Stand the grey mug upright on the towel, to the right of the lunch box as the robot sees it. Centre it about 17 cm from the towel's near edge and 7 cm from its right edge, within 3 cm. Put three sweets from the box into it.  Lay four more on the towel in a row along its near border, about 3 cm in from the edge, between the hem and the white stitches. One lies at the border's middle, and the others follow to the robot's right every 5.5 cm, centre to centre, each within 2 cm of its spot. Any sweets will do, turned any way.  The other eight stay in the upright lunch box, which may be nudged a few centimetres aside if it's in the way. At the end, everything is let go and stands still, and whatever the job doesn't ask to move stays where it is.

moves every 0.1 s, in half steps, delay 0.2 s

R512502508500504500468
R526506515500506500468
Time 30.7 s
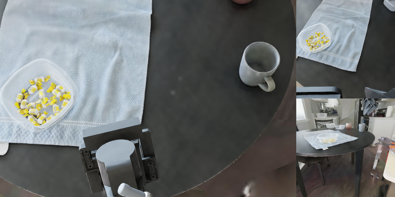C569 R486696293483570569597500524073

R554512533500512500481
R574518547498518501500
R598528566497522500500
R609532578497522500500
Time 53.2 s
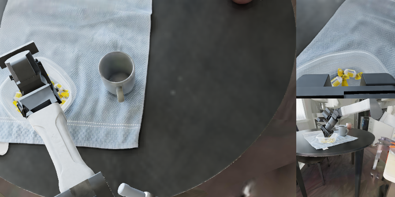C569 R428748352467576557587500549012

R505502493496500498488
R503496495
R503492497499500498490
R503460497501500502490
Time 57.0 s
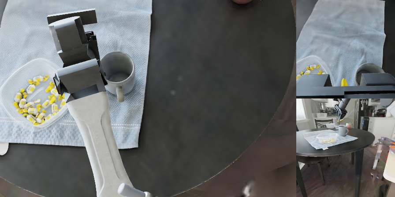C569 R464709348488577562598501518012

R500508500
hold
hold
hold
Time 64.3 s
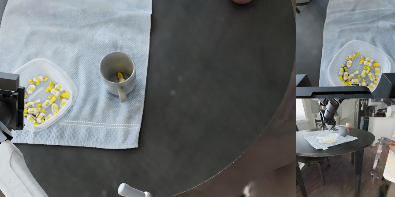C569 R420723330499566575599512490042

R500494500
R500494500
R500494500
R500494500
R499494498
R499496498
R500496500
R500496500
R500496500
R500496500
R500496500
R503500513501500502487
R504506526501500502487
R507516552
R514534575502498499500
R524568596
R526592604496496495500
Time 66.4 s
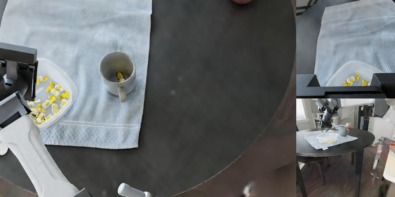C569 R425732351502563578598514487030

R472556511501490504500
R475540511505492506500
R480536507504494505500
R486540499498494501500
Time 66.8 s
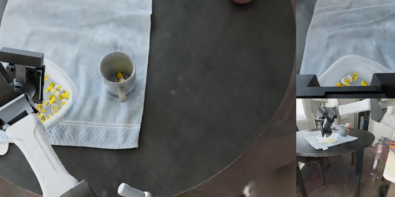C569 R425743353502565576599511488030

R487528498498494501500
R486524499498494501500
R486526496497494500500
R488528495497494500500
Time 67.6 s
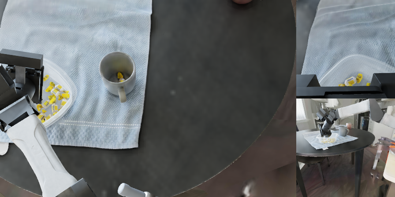C569 R423746355499563577599514490030

R503508497
R502502499
R503502497
hold
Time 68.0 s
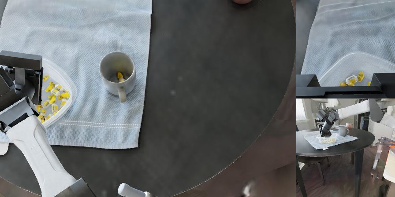C569 R422747354498564577599513491030

hold
R503502497
R503502497
R503502497
R503502497
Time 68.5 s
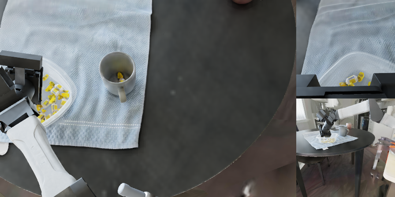C569 R422747354498563577599514491030

R503502497
R503502497
R503502497
R503502497
R503502497
R503502497
R503504497499500498489
R503504497499500498489
R500504497498500501478
R499502498498500501483
R500502500498500501489
R500502500498500501489
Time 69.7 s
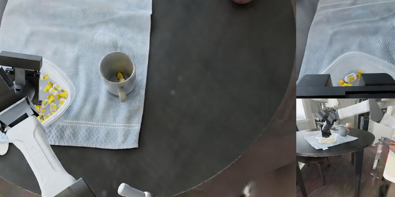C569 R423748354499564577599512491011

R500502500498500501489
R498500501
hold
R498470501503500503490
R498440501
R501394502511500507490
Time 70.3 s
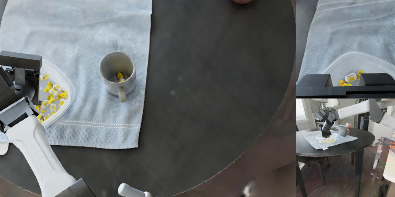C569 R423748354499565576599512491011

R501348502516500510490
R514308504522498513490
R526268506526498515490
R569284504515486505490
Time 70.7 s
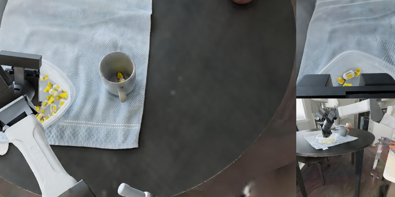C569 R424744351499567574599510491010

R615322502500478494490
R651378495486470483490
R668426488476466475490
R646448478478464477490
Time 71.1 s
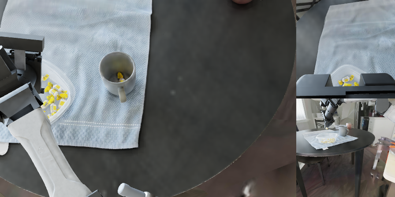C569 R433720351493567574599513497010

R616444472483462483490
R576428475494466490490
R546420480503468495490
R518416490512476498490
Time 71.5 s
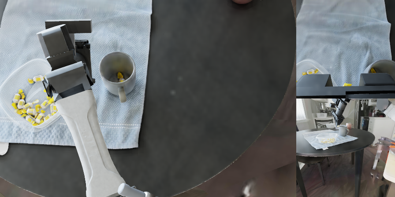C569 R460721350495580559600502506010

R504416502517484501490
R500422506520490502490
R499426511520494502490
R499428514523496502490
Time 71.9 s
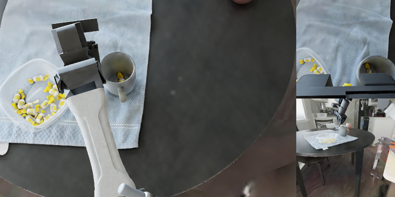C569 R464720346490584554599501516010

R502428514523498502490
R500432516521498503490
R499448517518500503490
R499476514511500501490
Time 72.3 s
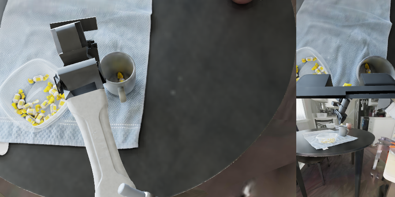C569 R464715346489582556598501518010

R499500508
R501512504
R503514500
R503516497
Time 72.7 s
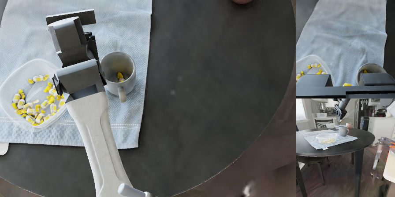C569 R464709348487577562598501519010

R503516497
R503516497
R502510499
R500504500
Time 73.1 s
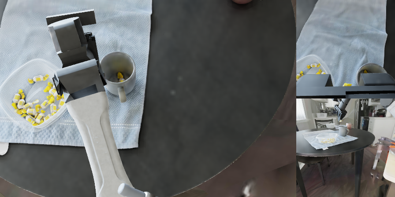C569 R464710348487578562598501519010

hold
hold
R513502510
R527502516501500502490
R554504536504500502490
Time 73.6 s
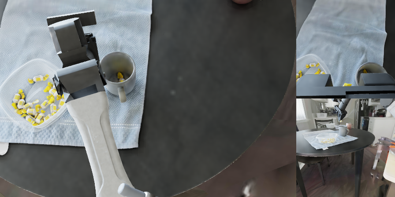C569 R464710348488578561598501518010

R580512550507500502490
R585536559
R576560561503496500490
R536588543494492500490
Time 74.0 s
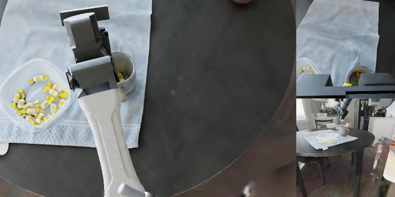C569 R471709351489577563599500517010

R505608525486490499490
R479602510483490501490
R475588505486490502490
R478574505490492503490
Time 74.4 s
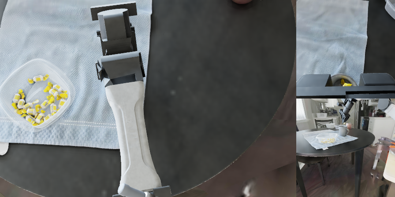C569 R484718359492577563599499514010

R484560506495494504490
R484542506498494504490
R487530503500494503490
R487506506503496503490
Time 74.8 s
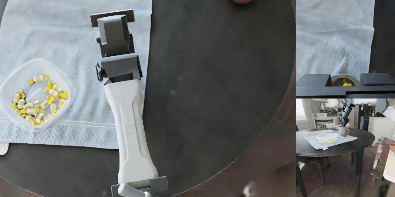C569 R483729359492580559599499515010

R487502506503496503490
R487500503501496504490
R486500502501496504490
R488500502501496504514
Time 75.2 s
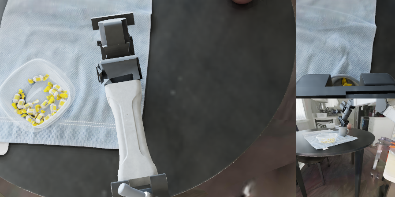C569 R482731359492581559599499515010

R490500501501496502510
R494502500500498500510
hold
R500504497
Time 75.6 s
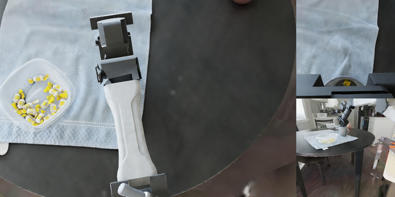C569 R481731360489580559599500517022

R503504497
R503504497
R503504497
R503502497
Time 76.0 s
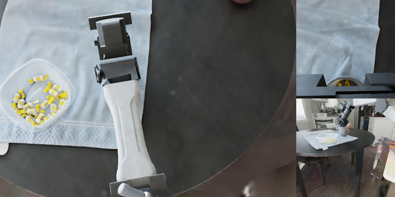C569 R480731360489580559598500517020

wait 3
R501488504503500500500
R501476510507500502500
R501450504507500502500
R502424499510500502500
R493386485513498502521
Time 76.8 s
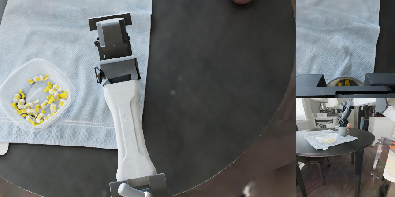C569 R481731360489580559598500517020

R486364468514496501521
R444378443508484494511
R404396427505474488500
R371430416499466483500
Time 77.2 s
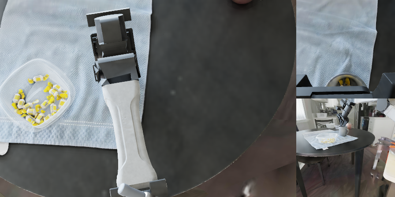C569 R480722358489579561598500519043

R363466407493464480500
R380496408489466475500
R400508414491470474500
R429522432491474474500
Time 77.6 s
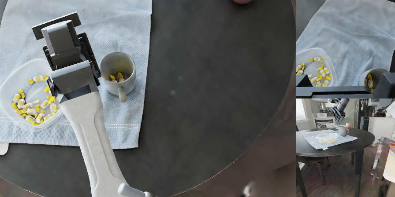C569 R457713346481579558592494538042

R449540446489478475500
R475546464489484478500
R487554479490490479500
R499546490493496485500
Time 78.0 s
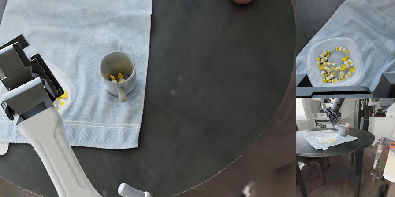C569 R440715334480584551583487554042

R506530498495500488500
R510516499496502493500
R508512501498502494500
R507512502
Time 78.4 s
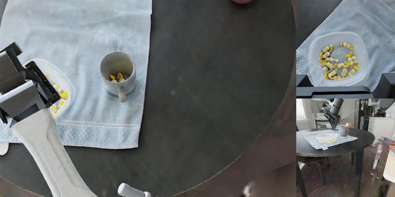C569 R439720333482586548581485557042

R505510503
R505508503
R504506502
hold
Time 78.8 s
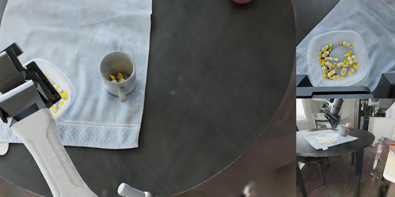C569 R440721333484587547581484557042

hold
hold
hold
hold
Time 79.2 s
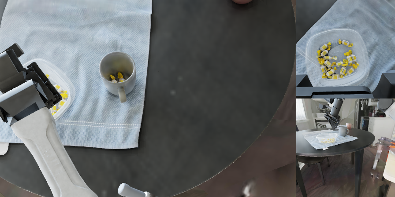C569 R440722333485587547581483557042

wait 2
R492508509504500502483
R486518520505498503483
R477542538510498505495
R469566550510498505506
R474596546504498502500
R484614537496500498500
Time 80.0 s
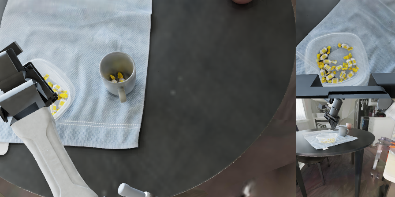C569 R439722335484586549581483557027

R492598525495500497500
R496574517496500498500
R496542514
R495524515504500505500
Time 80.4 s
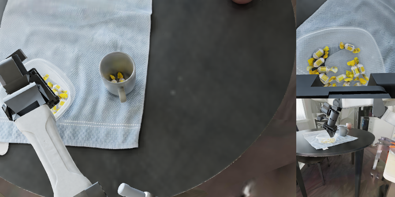C569 R437742339486588545580483558027

R496514514
R498508510
R498506507
R500506506
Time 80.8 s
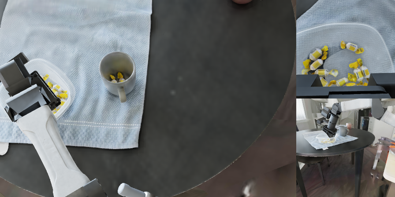C569 R436746340486588546580483558027

R500506506
R500506506
R500508503
R498508501
R500510497
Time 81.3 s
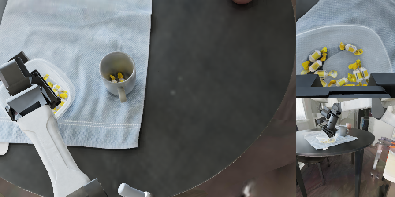C569 R436746341485587547580483558027

R499506496
R499504496
hold
hold
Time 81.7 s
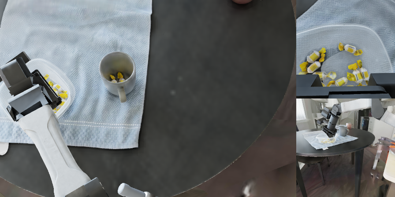C569 R436747341485587547580483557027

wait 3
R500500497499500498493
R500502497499500498493
R500502497499500498479
R500500500500500500482
R500500500500500500488
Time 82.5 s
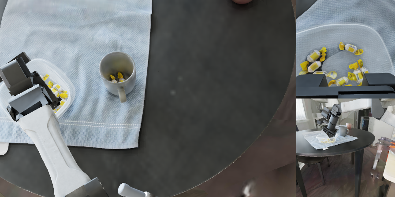C569 R436747341485588546580483558015

R501500502500500500488
R500500500500500500488
R498492504503500500490
R497486508
R495456507508500503490
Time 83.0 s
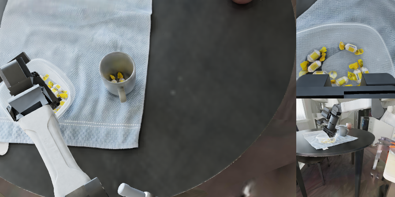C569 R436747341485588546580483558012

R495428507511500507490
R497388500516500510490
R497336503524500513490
R513298510531506521490
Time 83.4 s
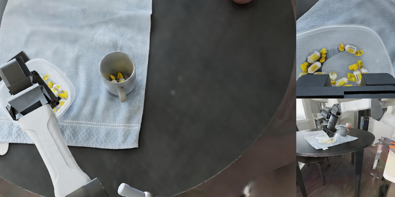C569 R436747341485587546580483558012

R534280518534514524490
R579322525521534527490
R624376531508552530490
R641428530496558529490
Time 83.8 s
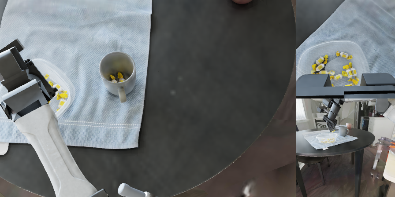C569 R437724342480581555582483554012

R639456518491556526490
R596462505493544522490
R559458495496532520490
R514452486502516514490
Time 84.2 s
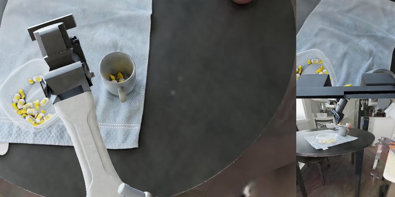C569 R458716349487579560595492531012

R495448488506508513490
R494448492508504509490
R494448492509504508490
R495448494509502508490
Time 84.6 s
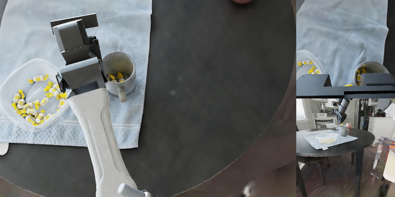C569 R466717349491581557598497519012

R495448494509502508490
R495450497510502505490
R496466498508502503490
R497488500
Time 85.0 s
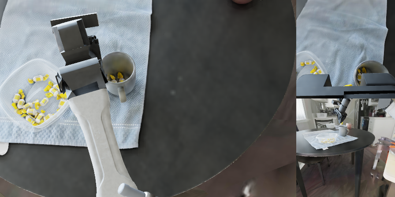C569 R466714348490580559598500518012

R498504501
R498512504
R500510506
R500510506
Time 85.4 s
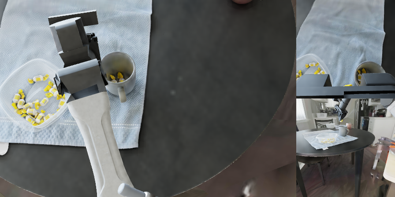C569 R465709347489578561598501518012

R498510504
R498510504
R500510503
R501510502
R501510502
R501510502
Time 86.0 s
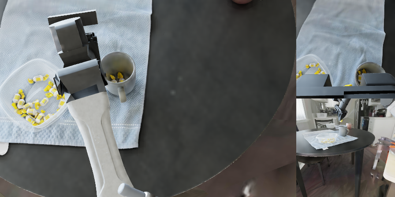C569 R465709348488578562598501518012

R501510502
R501510502
R500508500
R502502499
R502496499
R502496499
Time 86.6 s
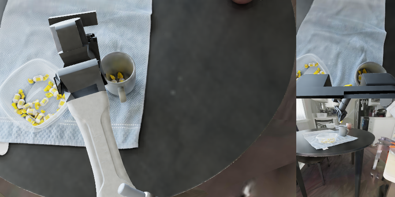C569 R465711348489579561598501518012

R515496508
R528496518504500502490
R555496540510498502490
R581498555513498502490
R589524561508498501490
R582550562
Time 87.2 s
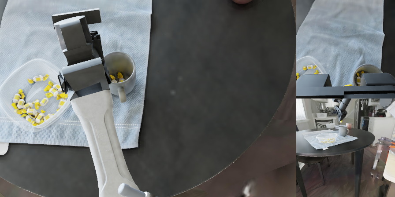C569 R468710351488577563598501517012

R542578543496494498490
R511590525490492498490
R487578509489490499490
R482560507492490499490
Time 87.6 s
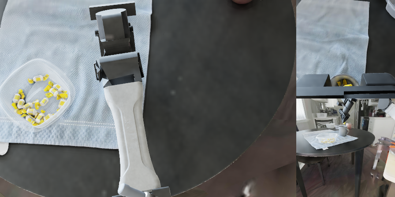C569 R483718359492576564599500513012

R487548506496492501490
R492544509497494500490
R495528507
R494520505
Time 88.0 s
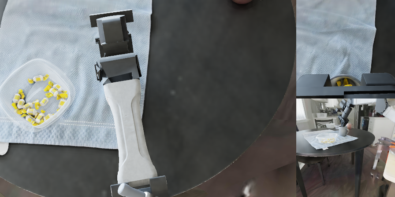C569 R482728359491580559599500516012

R496516501
R496516501
R496516498
R496514498
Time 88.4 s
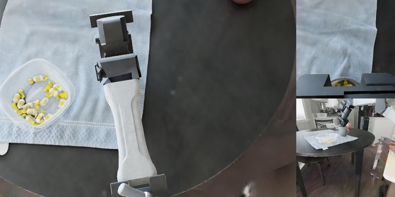C569 R481730360491580560599500516012

R496514498498496501514
R497512497498498501510
R497508497498498501510
R499496498
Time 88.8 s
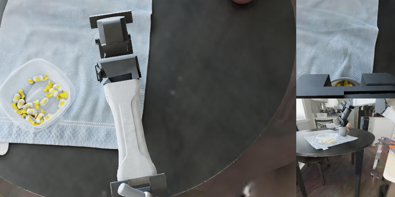C569 R481731361490580559599500517012

R502492499
R503492500
R503492500
R503492500
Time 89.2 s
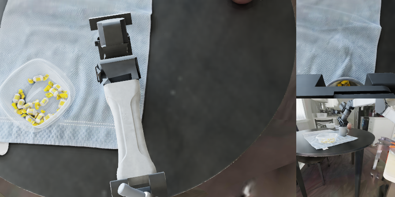C569 R480733360489580559598501518022

R503492500
R503492500
R502492499
R502492499
R502494499
R502494499
R500494500
R500494500
R500494500
R500494500
R500494500
R500494500
